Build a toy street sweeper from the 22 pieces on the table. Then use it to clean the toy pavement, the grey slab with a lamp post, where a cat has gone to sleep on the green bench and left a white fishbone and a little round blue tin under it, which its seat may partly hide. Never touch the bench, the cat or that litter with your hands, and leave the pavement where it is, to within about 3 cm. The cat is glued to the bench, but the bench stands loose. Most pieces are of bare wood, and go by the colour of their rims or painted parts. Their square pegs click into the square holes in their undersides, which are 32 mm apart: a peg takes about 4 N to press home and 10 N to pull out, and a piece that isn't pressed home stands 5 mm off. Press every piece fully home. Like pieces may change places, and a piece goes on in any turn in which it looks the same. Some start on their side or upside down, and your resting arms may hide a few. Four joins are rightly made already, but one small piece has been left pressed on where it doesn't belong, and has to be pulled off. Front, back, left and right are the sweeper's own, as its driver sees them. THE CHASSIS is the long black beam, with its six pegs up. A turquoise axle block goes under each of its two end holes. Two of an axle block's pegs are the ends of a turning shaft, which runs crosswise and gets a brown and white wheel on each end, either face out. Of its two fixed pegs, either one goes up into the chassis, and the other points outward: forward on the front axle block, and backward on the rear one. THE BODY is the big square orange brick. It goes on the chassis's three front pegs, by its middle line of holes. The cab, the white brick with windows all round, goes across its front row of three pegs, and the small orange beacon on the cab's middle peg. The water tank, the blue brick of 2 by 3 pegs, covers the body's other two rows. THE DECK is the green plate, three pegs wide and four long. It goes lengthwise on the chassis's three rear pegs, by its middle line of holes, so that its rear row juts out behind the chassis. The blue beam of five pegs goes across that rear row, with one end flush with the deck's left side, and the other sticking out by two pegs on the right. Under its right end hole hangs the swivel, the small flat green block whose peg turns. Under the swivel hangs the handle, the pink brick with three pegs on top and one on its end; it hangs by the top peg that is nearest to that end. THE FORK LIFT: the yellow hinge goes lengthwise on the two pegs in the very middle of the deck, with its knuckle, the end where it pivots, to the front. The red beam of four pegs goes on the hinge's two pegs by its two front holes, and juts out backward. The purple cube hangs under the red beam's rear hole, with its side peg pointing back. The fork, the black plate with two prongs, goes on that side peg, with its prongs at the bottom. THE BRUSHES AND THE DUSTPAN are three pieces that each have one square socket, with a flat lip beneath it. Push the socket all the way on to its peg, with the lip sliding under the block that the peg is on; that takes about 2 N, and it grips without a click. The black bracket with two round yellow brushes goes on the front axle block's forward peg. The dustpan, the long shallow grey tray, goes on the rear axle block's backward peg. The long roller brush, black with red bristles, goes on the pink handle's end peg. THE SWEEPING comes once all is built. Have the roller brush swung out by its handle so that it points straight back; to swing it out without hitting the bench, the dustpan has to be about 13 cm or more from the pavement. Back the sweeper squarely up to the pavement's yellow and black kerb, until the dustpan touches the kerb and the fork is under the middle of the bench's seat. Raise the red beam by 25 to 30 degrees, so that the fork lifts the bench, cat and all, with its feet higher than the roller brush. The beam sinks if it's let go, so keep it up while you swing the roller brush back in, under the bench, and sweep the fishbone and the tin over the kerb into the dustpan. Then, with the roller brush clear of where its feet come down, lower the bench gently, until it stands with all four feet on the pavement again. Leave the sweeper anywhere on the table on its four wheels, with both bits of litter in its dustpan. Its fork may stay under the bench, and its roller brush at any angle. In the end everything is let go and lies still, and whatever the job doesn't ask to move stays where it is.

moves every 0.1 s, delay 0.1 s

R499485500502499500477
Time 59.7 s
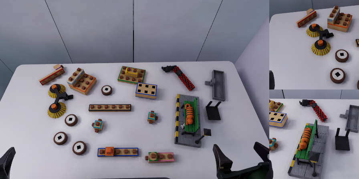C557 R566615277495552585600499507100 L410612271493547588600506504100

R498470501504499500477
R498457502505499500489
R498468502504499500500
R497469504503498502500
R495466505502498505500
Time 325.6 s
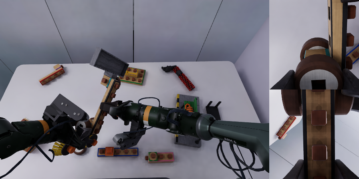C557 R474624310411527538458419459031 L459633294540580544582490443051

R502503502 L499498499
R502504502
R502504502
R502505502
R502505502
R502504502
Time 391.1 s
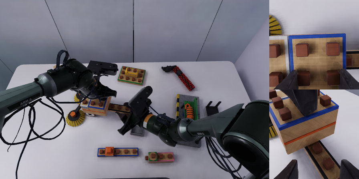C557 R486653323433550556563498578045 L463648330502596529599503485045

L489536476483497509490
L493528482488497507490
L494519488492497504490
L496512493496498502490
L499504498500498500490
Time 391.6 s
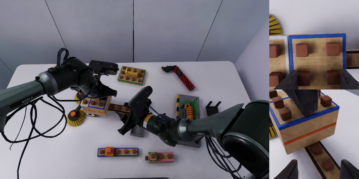C557 R486653323433550556563498578045 L464648330502596528599503484045

L499499500500498500490
L500495501501498499490
L501495500
L501496500
L501496500
L500496500
L501496500
L501496500
L501496500
L501496500
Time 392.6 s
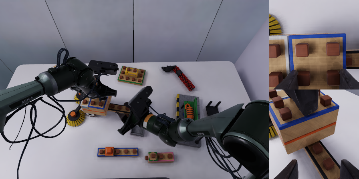C557 R486653323433550556563498578045 L464648330502596528599503485045

L501497500
L501497500
L501497500
L501497500
L501497501
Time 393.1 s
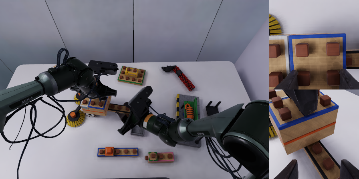C557 R486653323433550556563498578045 L464648330501596527599503486045

L501497501
L501497502
L501497502
L501498502
L501498502
L501498502
L501499502
L501499502
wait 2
L501500501500500500515
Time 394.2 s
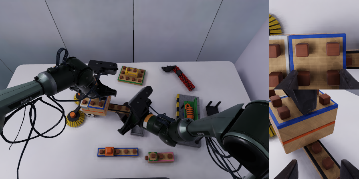C557 R486653323433550556563498577045 L463647330501596527599503486045

L501500501500500500515
L500500501500500500513
L497509496
L495514493496500503500
L495514493496500503500
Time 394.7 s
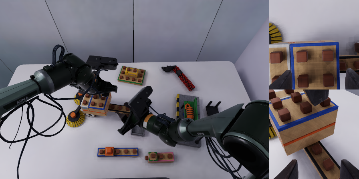C557 R486653323433550556563498577045 L465644332504595532599500486059

L496513494496500502500
L497500493497500502500
L497486492
L492473490500499500500
L488462491
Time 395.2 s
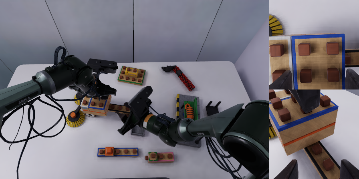C557 R486653323433550556563498577045 L463645329501596528599503486059

L480459491504499497500
L472462491505498496500
L469468492506497496500
R503500515500502496500 L467474489505497496500
R507500530501505492500 L467476487506497496500
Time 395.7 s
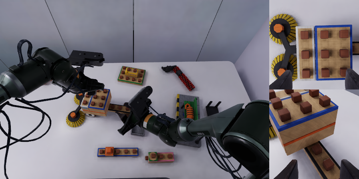C557 R486653323433550556563498577045 L455631326504594534599500488059

R509500542502507489500 L468475486507498496500
R509501533502506491500 L478481492506499497500
R511506533500506490500 L479482491506498497500
R512510535498507489500 L476482488507498497500
R514510542497508487500 L471479484508497497500
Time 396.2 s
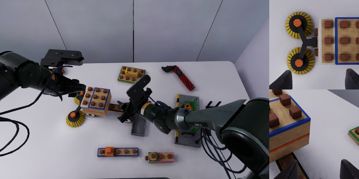C557 R488652336443554561567489573045 L444624321506591540599498490059

R512509532497506491500 L478483489507498497500
R514510531496504491500 L479484487508498497500
R515511534494504490500 L477485483509498498500
R516511540493504487500 L472483479510497498500
R512509529495502490500 L480486485508498498500
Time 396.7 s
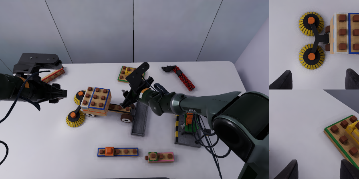C557 R493654351455563563571482568045 L433619314507587549600497492059

R513510528493501492500 L480488483509498498500
R514512530490500492500 L477489478511497499500
R515512534489499491500 L474488474512496499500
R514510533489496493500 L474490471513496500500
R512509529488493495500 L475493469514496501500
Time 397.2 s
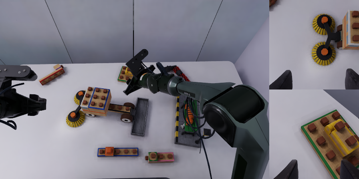C557 R498657364464573557570480569045 L423615305505580560600497496059

R509509525488492497500 L477495469514496502500
R507507524488487500500 L486496481510497501500
R506506524488483502500 L494496492506499500500
R504503521490479505500 L499496499504499499500
R503502516492478507500 L500496501
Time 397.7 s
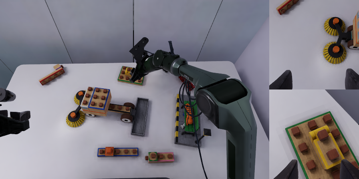C557 R500659376457581541558490581045 L416614296501572570600500499059

R503502510495477508500 L500496501
R502503507497476509500 L500496501
R502507503499480508500 L500497501
R502510500499485506500
R501511498499490505500
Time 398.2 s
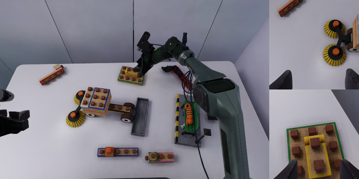C557 R501659381440576523534498594045 L416613296501570571600499500059

R501510498499492504500
R501509498500492504500
R501509498500492504500
R502508499499493503500
R502505499499496502500
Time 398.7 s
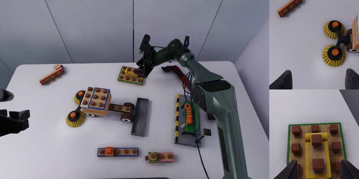C557 R501663382434573518525498597045 L416613296501570571600499500059

R501502498499497502500
R501500497
R501500497
R501501497
R501501497
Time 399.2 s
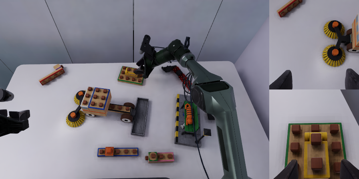C557 R501664382433572517523498597045 L416613296501570571600499500059

R501501498
hold
hold
hold
hold
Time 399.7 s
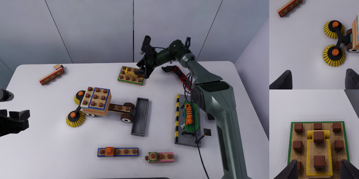C557 R502664381432572515522500598045 L416613296501570571600499500059

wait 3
R495508501
R490513502
R489514503
R487512502
R487509502
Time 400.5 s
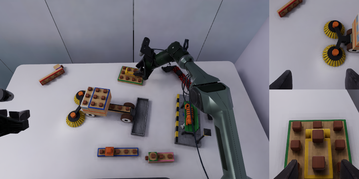C557 R500668381432572514521500598045 L416613296501570571600499500059

R488507503
R489506503
R492505503
R492505503
R492506503
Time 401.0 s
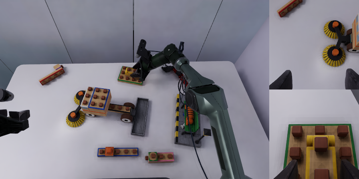C557 R497671382432572514520500598045 L416613296501570571600499500059

R492507503
R494505502
R496503501
R498501501
R498501501
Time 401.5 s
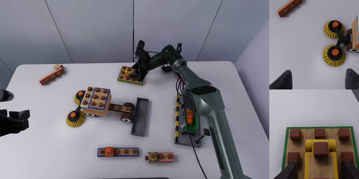C557 R495672382431571514521501598045 L416613296501570571600499500059

R498501501
R498501501
R499501501500501498460
R500501501500501499460
R500500501500501499469
R500500500500500500469
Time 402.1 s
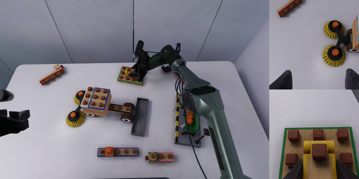C557 R494672382432572515521500598031 L416613296501570571600499500059

R500500500500500500469
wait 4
R501489498
R502477496
R498461489500500501490
R494446484502499503490
R488435475504497504490
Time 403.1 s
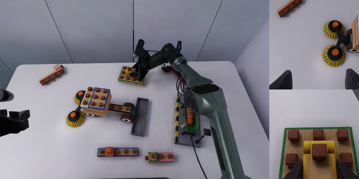C557 R495668380434573514522502598031 L416613296501570571600499500059

R485431470505497506490
R485434461505497506490
R487438455505497507490
R490451455504497506490
R493461458503498505490
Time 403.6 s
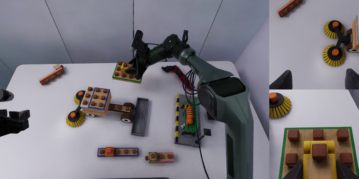C557 R491645365430570514519499598031 L416613296501570571600499500059

R495469461503498504490
R496478474503499504490
R497483473502499503490
R499487467502499503490
R500488459501499502490
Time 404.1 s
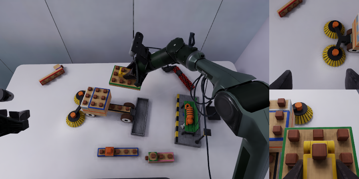C557 R490637351429569514517498598031 L416613296501570571600499500059

R498488470502499503490
R499496473501499502490
R501505471501500501490
R503511465500499500490
R501506474
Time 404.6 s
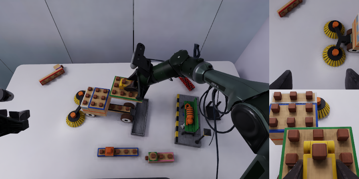C557 R492639337430570513517499599031 L416613296501570571600499500059

R499511481500499500490
R497515486499500500490
R497519486499500499490
R497517488
R494514493
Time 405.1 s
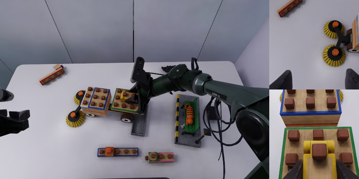C557 R493647329432573512516499599031 L416613296501570571600499500059

R491512498
R490509500
R491507500
R492506500
R492505500
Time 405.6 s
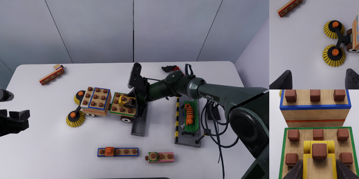C557 R490652328433573512516499599031 L416613296501570571600499500059

R492505501
R492504501
R493502501
R495498501
R496496501
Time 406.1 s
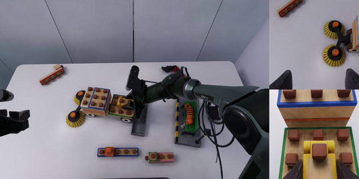C557 R489655328433573512516500599031 L416613296501570571600499500059

R496496501
R496496501
R496496501
R497496501
R498497500
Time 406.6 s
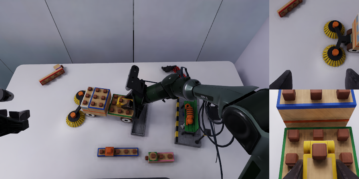C557 R488655328432573512517499599031 L416613296501570571600499500059

R498498500
hold
hold
hold
hold
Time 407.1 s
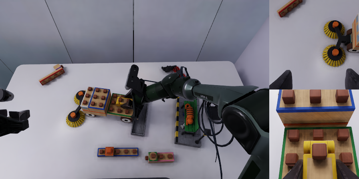C557 R488654328432572512516499599031 L416613296501570571600499500059

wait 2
R498501500
R495501500
R495501500
R497501500
hold
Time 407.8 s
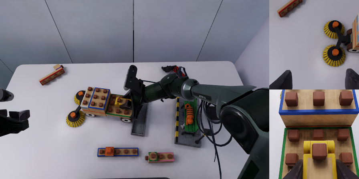C557 R486654328431572511515499599031 L416613296501570571600499500059

hold
hold
hold
hold
hold
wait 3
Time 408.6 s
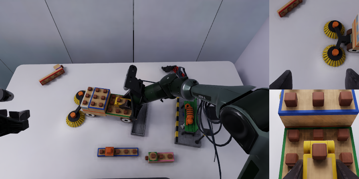C557 R486654328431572511516499599031 L416613296501570571600499500059

hold
hold
R500501500499499500490
R500502501
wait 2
R500500499
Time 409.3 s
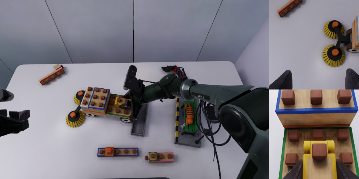C557 R486655328432572511516500599031 L416613296501570571600499500059

hold
R500501499
hold
R500502499
R500503499
R500503499
R500504499
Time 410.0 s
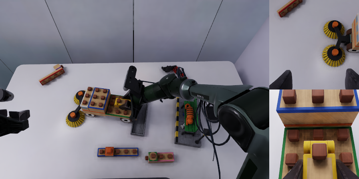C557 R486656328431572510515500599031 L416613296501570571600499500059

R500503499
R500502499
R500502499
R501502499
hold
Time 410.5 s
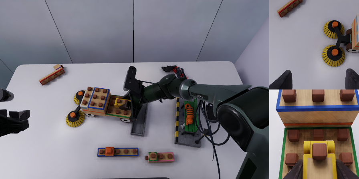C557 R486656328431572510515500599031 L416613296501570571600499500059

hold
hold
hold
hold
R504513498499501497490
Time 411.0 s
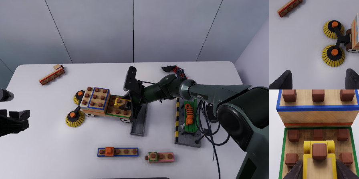C557 R486656328431572511515500599031 L416613296501570571600499500059

R506525497498501495490
R512535495497501492490
R518546493496501488490
R521551491496501487490
R525555491496502487490
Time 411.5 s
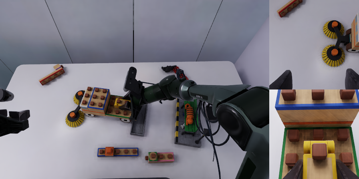C557 R486657328431571511515500599031 L416613296501570571600499500059

R522551491497501486490
R520548489496501485490
R519546489494500485490
R519545491493500486490
R521546492493500488490
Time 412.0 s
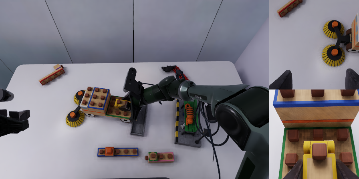C557 R486658328432573511516500599031 L416613296501570571600499500059

R522547493494501490490
R516535494496501493490
R510524496497500495490
R506513498498500497490
R501503499499500500490
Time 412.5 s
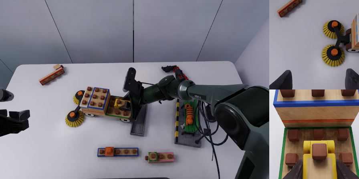C557 R486658328432572511515500599031 L416613296501570571600499500059

R501499500
R500494500500500500490
R500495500
R500496500
R500496500
R500496500
R500496500
R500496500
R500496500
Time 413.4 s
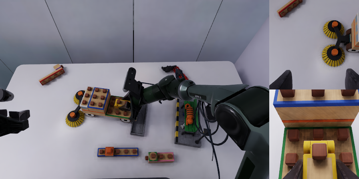C557 R486658328432573511515500599031 L416613296501570571600499500059

R500497501
R499497501
R499497501
R499497501
R499497501
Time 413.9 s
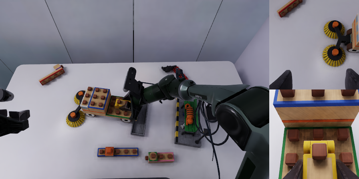C557 R486658328432573510516500599031 L416613296501570571600499500059

R499498500
R499498500
R499498500
R499498500
R499498500
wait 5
R499499500500500501515
R499499500500500501515
R499499500500500501513
R502505501
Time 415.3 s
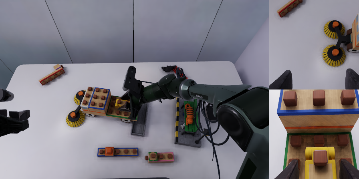C557 R485655328430571510515501599044 L416613296501570571600499500059

R504510500
R504509500
R504509500
R503509500 L499485500505497498472
R503508500 L497469501510494495472
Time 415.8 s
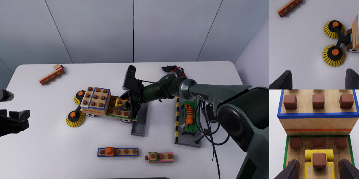C557 R485655328430571511515500599045 L416613296501570571600499500053

R502505499 L497470501510494495485
R501502499 L489469509513493499500
L481470516517491503500
L475469524520491508500
L473469527521492511500
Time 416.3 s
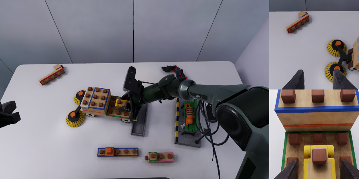C557 R485657328431572511516500599045 L413603299495557582600497508032

L476475528519495514500
L480479528517497516500
L488485529515501517500
L493489529513503518500
R509492499 L501494528511507519500
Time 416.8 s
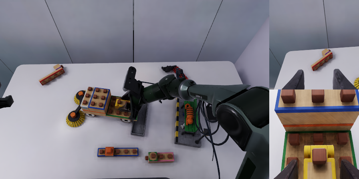C557 R485657328431572510516500599045 L405592310483531593598515513032

R517484497 L506498527510510519500
R523472495501500499500 L513505524507513518500
R524463493502500498500 L518510522505514517500
R516471493 L513509515502510512500
R522480492502503493500 L516514513501512510500
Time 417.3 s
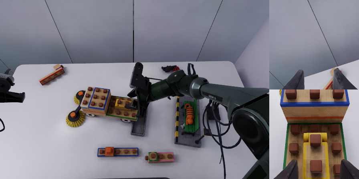C557 R493649328433573513516498599045 L409592320492517598593538501032

R531487491503507487500 L520519513500514511500
R526491494502507489500 L516517510499512509500
R529496501504509487500 L519521508497514508500
R531501504506511486500 L524526507496516507500
R524500504505509490500 L520523505496513505500
